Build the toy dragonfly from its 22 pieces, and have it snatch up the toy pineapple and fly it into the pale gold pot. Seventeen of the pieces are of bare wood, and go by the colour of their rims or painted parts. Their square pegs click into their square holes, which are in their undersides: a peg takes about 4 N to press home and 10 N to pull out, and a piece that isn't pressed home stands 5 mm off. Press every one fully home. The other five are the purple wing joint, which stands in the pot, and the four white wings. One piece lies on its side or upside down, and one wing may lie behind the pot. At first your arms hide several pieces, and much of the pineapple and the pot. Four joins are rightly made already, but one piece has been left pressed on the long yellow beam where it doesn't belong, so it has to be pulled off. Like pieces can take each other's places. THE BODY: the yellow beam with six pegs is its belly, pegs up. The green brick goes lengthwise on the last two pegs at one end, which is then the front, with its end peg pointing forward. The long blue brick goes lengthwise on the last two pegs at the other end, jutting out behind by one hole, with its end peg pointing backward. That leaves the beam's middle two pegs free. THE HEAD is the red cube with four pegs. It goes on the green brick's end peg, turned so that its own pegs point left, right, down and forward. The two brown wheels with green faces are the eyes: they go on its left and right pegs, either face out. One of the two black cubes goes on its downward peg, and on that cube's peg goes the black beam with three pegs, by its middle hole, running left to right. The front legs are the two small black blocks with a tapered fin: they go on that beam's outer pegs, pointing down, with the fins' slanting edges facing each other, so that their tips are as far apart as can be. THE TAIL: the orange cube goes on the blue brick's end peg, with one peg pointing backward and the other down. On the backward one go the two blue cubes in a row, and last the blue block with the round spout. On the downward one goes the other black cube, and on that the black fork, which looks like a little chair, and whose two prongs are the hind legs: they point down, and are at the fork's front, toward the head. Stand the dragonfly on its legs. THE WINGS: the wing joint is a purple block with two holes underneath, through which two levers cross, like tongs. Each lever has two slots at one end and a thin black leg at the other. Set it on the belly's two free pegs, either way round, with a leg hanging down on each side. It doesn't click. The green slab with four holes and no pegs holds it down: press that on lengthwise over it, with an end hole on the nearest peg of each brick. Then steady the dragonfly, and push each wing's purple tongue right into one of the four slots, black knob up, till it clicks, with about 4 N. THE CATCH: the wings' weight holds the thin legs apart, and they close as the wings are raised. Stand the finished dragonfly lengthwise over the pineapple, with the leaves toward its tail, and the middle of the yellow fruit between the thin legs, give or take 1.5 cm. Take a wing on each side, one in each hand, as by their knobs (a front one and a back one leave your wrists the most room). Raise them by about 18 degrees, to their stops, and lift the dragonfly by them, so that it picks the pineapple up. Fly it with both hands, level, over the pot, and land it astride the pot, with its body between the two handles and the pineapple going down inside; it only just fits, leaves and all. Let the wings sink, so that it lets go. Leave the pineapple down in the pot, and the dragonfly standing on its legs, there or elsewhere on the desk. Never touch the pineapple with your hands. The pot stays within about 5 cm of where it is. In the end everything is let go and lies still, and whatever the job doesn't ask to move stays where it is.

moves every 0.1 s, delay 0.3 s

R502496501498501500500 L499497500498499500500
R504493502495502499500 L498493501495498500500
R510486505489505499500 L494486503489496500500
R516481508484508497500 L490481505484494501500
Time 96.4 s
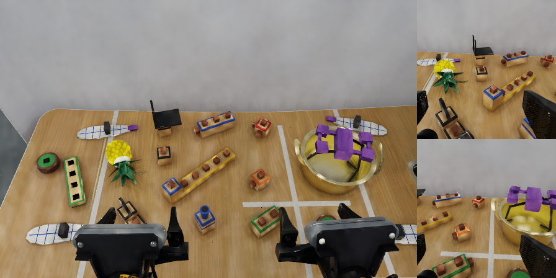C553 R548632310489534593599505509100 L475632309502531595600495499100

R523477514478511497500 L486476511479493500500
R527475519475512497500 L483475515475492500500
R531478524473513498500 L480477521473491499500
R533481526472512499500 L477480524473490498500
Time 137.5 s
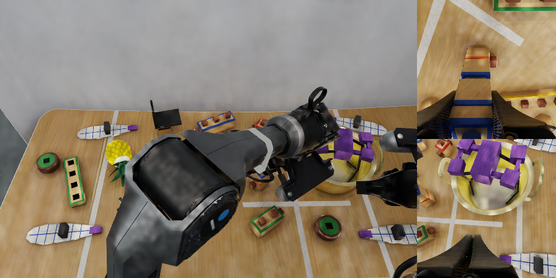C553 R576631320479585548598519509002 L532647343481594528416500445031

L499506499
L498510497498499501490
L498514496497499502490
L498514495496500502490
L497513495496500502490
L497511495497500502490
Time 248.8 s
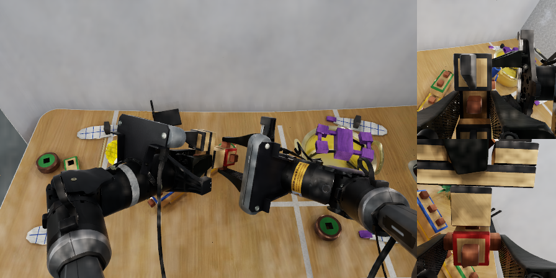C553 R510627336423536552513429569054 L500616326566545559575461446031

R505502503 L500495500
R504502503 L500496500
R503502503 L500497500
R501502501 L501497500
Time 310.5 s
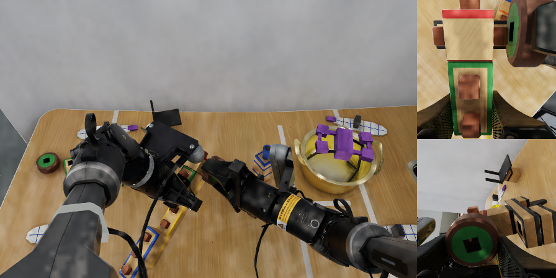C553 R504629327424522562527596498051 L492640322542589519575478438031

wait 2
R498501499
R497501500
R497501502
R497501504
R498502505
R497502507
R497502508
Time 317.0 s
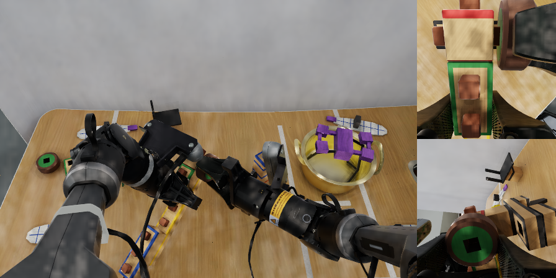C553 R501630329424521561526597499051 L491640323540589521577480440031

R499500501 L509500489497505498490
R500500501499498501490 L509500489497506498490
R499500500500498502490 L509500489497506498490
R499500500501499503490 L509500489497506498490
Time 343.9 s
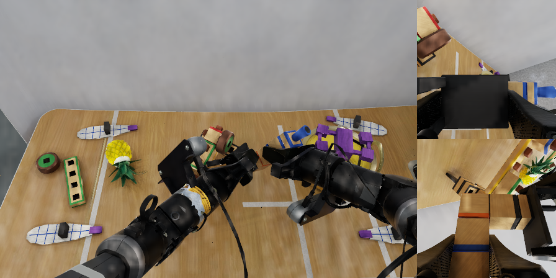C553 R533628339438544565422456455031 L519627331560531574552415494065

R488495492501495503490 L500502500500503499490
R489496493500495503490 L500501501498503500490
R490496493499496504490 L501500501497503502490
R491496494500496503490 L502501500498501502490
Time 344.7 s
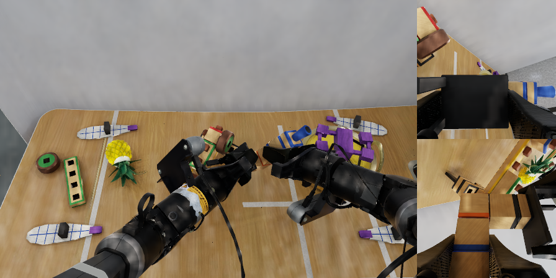C553 R533628338437543565423455455031 L519627331561530573551414493065

R503503501 L498500500
R503503501 L498501500
R503503501 L498501500
R503503501 L498501500
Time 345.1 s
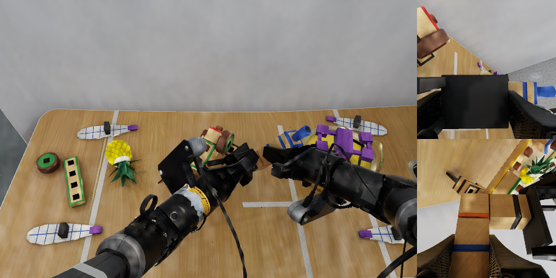C553 R533628339437543565422456455031 L519627331560530574551414493065

R503503501 L498501500
R503503501 L498500500
R503502501 L498500500
R503502502
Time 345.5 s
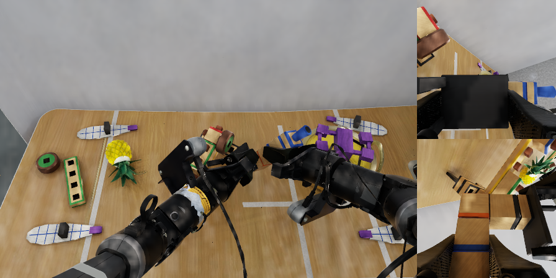C553 R533628339437543565422456455031 L519627331560530574551415493065

R503502502
R503502502
R503502502
R503501502
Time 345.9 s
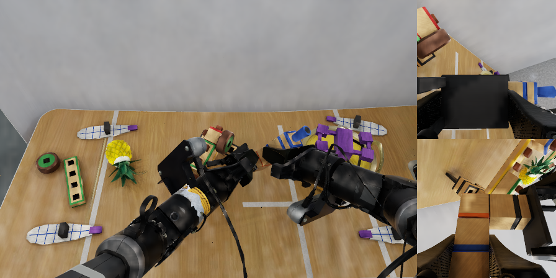C553 R532628338437543565423456455031 L519627331560531574552415493065

R502501501
R500500500500500500490
L500500500500500500520
L500500500500500500520
L501499500501500500513
R503500502 L501498500
R504500502 L501498500
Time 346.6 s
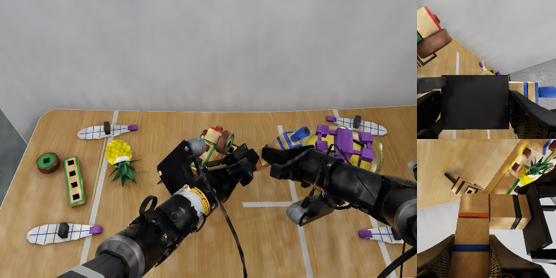C553 R532628338437543564423455454031 L518627331560531574552415494077

R503500502 L501498500
R503500502 L502498499
R503500501 L500498497
R503500501 L498497496
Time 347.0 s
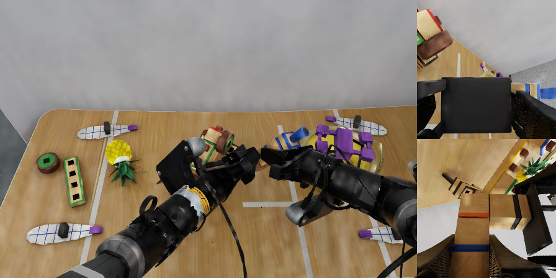C553 R531628338436543564424455454031 L518628331559531574553415494084

R502500501 L494496491
R502500501 L492495487499501499500
R509499502502501496490 L487499487500501504500
R516498503504502492490 L484504488501502509500
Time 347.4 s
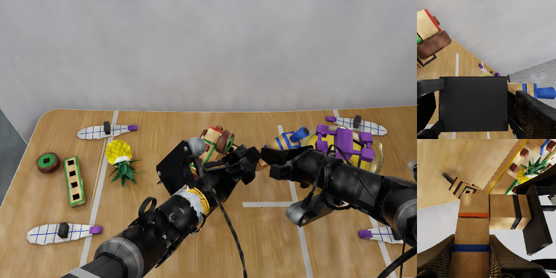C553 R532628338436543564424455454031 L518626331559530575552415493084

R531494503508503484490 L481511495504503519478
R543492503511503478490 L479515502506505526478
R547491501510503475490 L476520511508507534488
R545492499509503475490 L473520517511509539500
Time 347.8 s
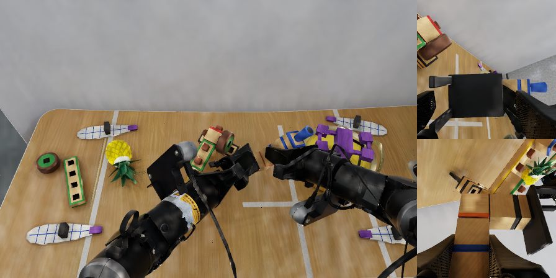C553 R535628338440544566421459455031 L514625327560530574555417489078

R531495498505502482490 L471522520511512542500
R519497498503501489490 L469525521510513544500
R509498499502500494490 L471526519508515541500
R504498500502500497490 L473526517507515538500
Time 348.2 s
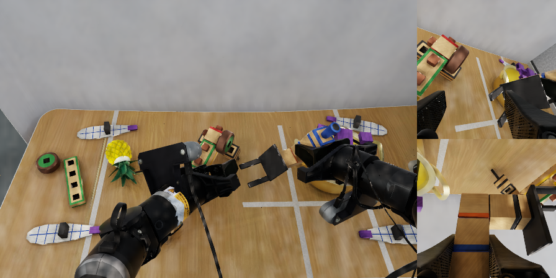C553 R549626339454550573412484456031 L507629330554542573579443475062

R501498500 L479523513505513530500
R501498500 L484520510503511524500
L489512507501506515500
L492507505500502508500
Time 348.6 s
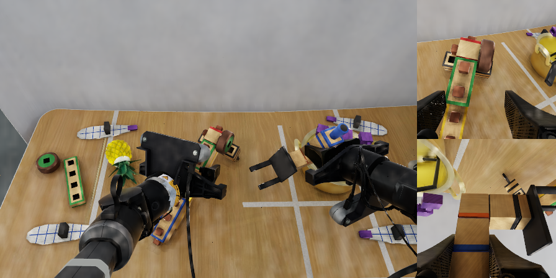C553 R553625338458552574411490456031 L500637336545556570588484456062

L494504503500500504500
L495504502
L495504502
L495504502
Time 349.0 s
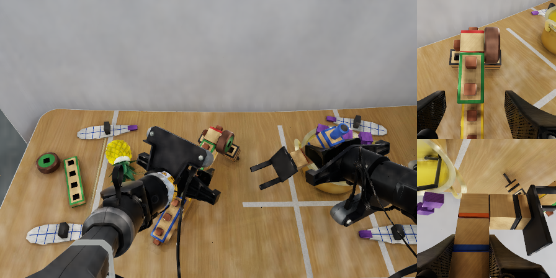C553 R553625338458552574411491456031 L498640338542560568586499448062

L495503502
L497502501
hold
hold
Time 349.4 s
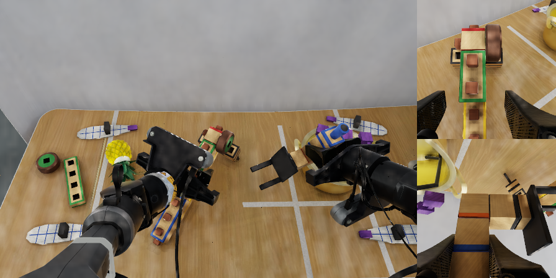C553 R553625338458552575411492456031 L497641338541561568585500448062

hold
hold
L503502504500500499494
L506505508500501499494
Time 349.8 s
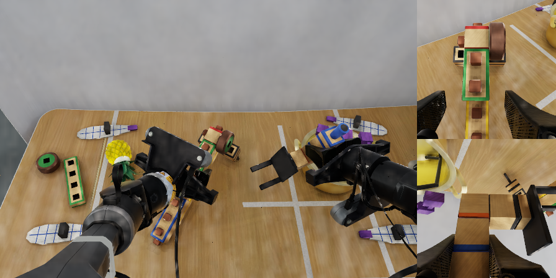C553 R553625338458552575411492456031 L496641338540561568586500449062

L509509513
L512511517
L512511517
L510511515
L508508511
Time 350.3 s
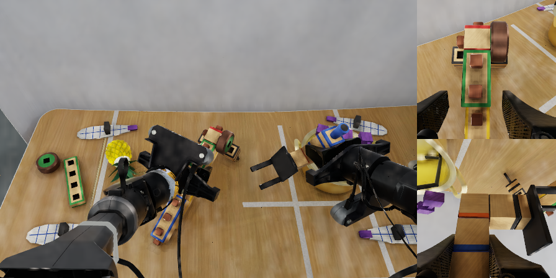C553 R553625338458552575411492456031 L498644341541562567586499449056

L506505508
L505501505
L505499503
L505499501
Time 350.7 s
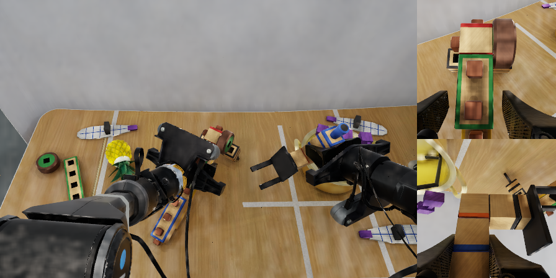C553 R553625338458552575411492456031 L500648346540562567586499449056

L504499500
L504498500
L504498499
L504498499501501498462
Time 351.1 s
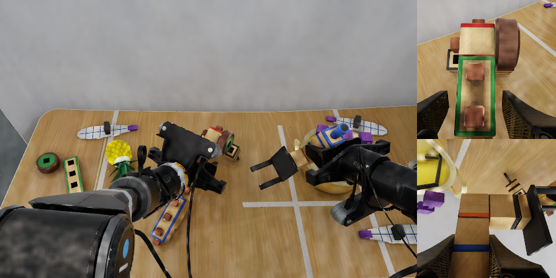C553 R553625338458552575411492456031 L500648347539562567586500450056

L503498500501501498462
L502499499501501499477
L501500499501500500488
L500500499501500500488
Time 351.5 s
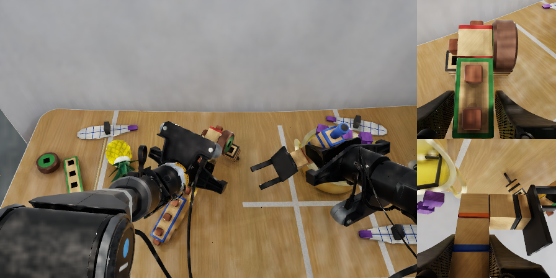C553 R553625338458552575411492456031 L501648347540562568586499449036

L500500499500500499488
hold
hold
hold
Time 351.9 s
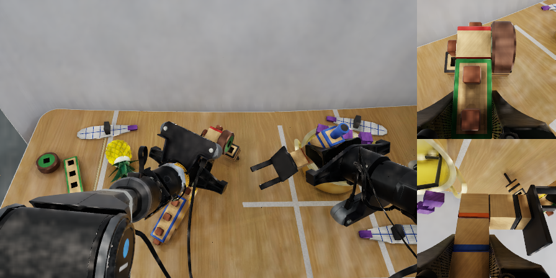C553 R553625338458552575411492456031 L501648347541561568586500449031

hold
hold
R499497499501499497490 L500497500
R499493498503498495490 L501495500
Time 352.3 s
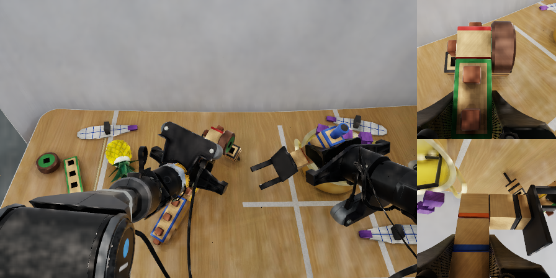C553 R553625338458552575411492456031 L501648346541561568585500448031

R496490496507493488490 L501489500
R492490495509487482490 L500483500500500500490
R487492494512480475490 L498478502500499499490
R483494493514475471490 L497474505501497498490
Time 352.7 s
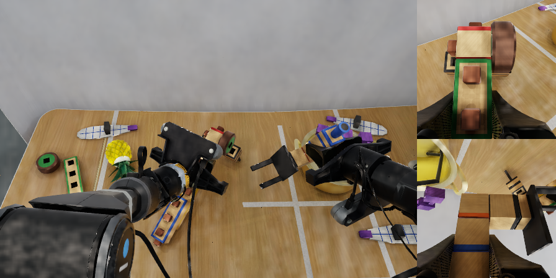C553 R553623338459551576411495455031 L502648346542561567586498448031

R480497492516471469490 L496475508500492492490
R479499492517469468490 L494479509499488487490
R480501492518468468490 L493484511497485482490
R480501491518468468490 L493486512497483477490
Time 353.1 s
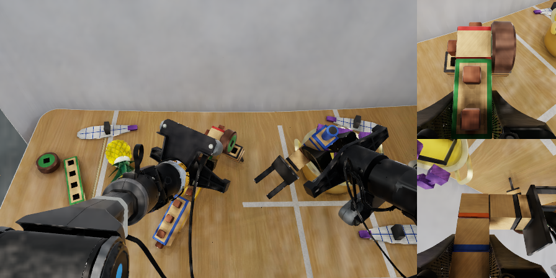C553 R549621336458552574424524440031 L503644344544562565586492450031

R481501491519467468490 L492486513497481474490
R481500490519467469490 L491488513496480473490
R482501490520467470490 L488490513496479473490
R482501489520467471490 L486489514497479474490
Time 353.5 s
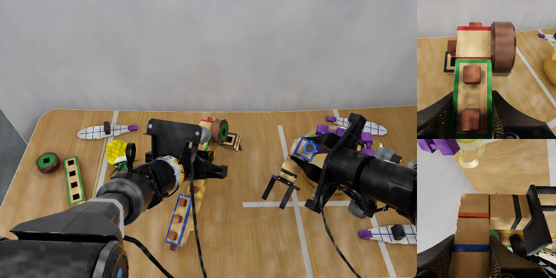C553 R543622334451554569460557428031 L501641346545557569589471466031

R483501489521466471490 L483488515498479474490
R483501489522466471490 L481487516499479474490
R484502489522466472490 L479486516501479474490
R485502488522466473490 L477485515501478474490
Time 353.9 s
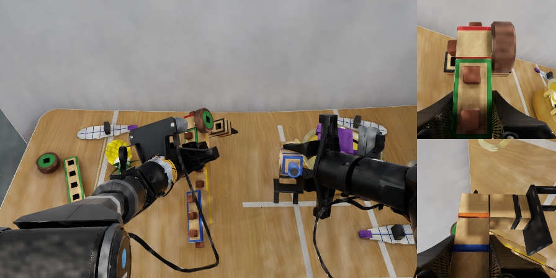C553 R538622331445556562507577437031 L497640349543549575582443490031

R486502488523466474490 L473485515503478474490
R487501488524465474490 L470484515503477474490
R487501488524465475490 L466484514505477475490
R488502488524465475490 L464483513506477475490
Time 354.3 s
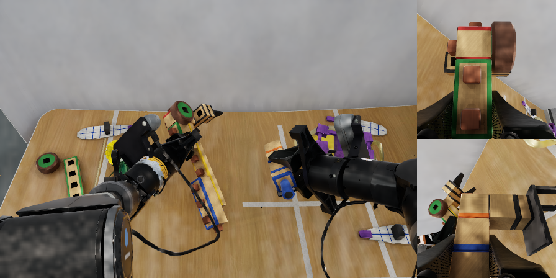C553 R532623327441559555548581466031 L491638353537540584562422510031

R489502488524464476490 L463484510507478477490
R490502488525464477490 L464484508507479479490
R490502487525464478490 L469485507507483484490
R490502487525464479490 L474487505506487488490
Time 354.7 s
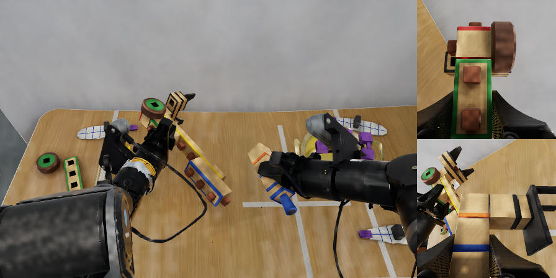C553 R528624324437562547573568509031 L480635356524530592533408522031

R492505488523466481490 L484489504505492493490
R493507490521467483490 L492491503504496497490
R494510494515474487490 L496492503504498500490
R495513496510479490490 L497492503503499501490
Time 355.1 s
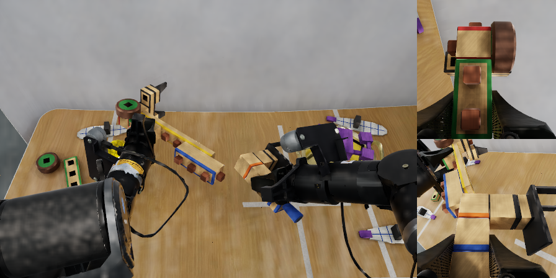C553 R525625320435565539574543553031 L471633358511524597510403523031

R494512501503488495490 L498492503503500502490
R494511504500494497490 L498492503503500502490
R495508507 L498492503503500502490
R496505508 L499493503503500502490
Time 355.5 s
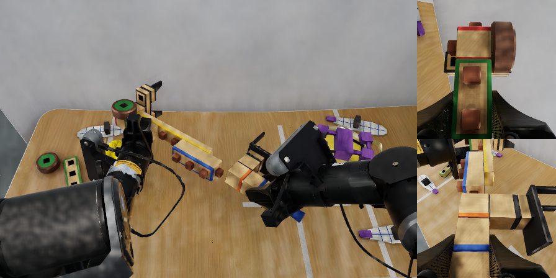C553 R522627317433567532560523577031 L470633358509523597507403522031

R498503507 L499494503
R499502506 L499495502
R500501506 L500497501
R500501506
